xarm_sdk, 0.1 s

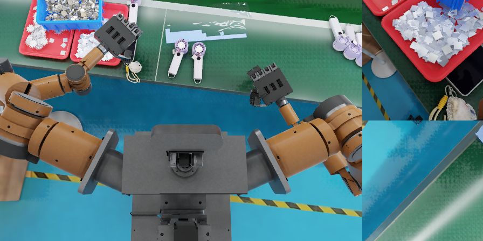R 340 -344 32, 22 1 -97, -97 12 -22, 53, tips -96 -75 148, -105 -127 152, -82 -146 151, -37 -90 43, -19 -109 35. L 495 240 116, 7 7 -99, 99 -8 7, 63, tips -95 71 152, -112 136 153, -88 155 151, -37 90 42, -19 109 35. Camera -154 20 1358, 23 -1 -97, 0 -100 1
right.set_servo_cartesian([340.2, -344.2, 31.7, -167.2, 2.2, -96.5])
right.set_gripper_position(301)
right.move_thumb(-95.8, -74.5, 148.2)
right.move_index(-105.5, -127.1, 152.3)
right.move_middle(-81.6, -145.6, 150.5)
right.move_ring(-37.2, -90.4, 42.8)
right.move_little(-18.9, -109.0, 34.8)
left.set_servo_cartesian([494.7, 240.2, 115.6, 176.1, -4.6, 85.8])
left.set_gripper_position(356)
left.move_thumb(-94.9, 71.0, 151.6)
left.move_index(-112.1, 136.4, 153.4)
left.move_middle(-87.7, 154.8, 151.2)
left.move_ring(-36.8, 90.4, 42.5)
left.move_little(-18.6, 109.2, 34.6)

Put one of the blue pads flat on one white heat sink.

right.set_servo_cartesian([335.4, -344.2, 32.7, -167.2, 2.2, -96.6])
right.set_gripper_position(296)
right.move_index(-105.1, -126.6, 152.3)
right.move_middle(-81.8, -145.7, 150.1)
right.move_ring(-37.6, -90.7, 42.3)
right.move_little(-18.8, -109.1, 35.2)
left.set_servo_cartesian([494.8, 240.5, 115.6, 176.0, -4.7, 85.8])
left.set_gripper_position(351)
left.move_thumb(-94.4, 71.6, 151.1)
left.move_index(-112.4, 136.8, 153.4)
left.move_middle(-88.0, 155.1, 151.2)
left.move_ring(-37.1, 90.7, 42.3)
left.move_little(-18.7, 109.4, 34.6)
